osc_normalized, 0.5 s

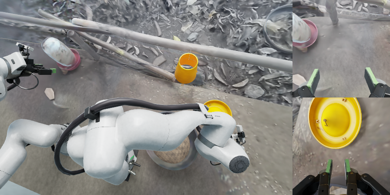R 329 -669 143, 38 13 -92, -75 -54 -38, 30. L 346 261 382, 45 -2 -89, -2 -100 0, 91. Camera 212 -471 1031, 20 23 -95, 32 -93 -16

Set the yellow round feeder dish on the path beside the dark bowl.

[-0.005, -0.242, -0.161, 0.084, 0.025, -0.126, 0.34, 0.000, 0.000, 0.000, 0.000, 0.000, 0.000, -1.00]
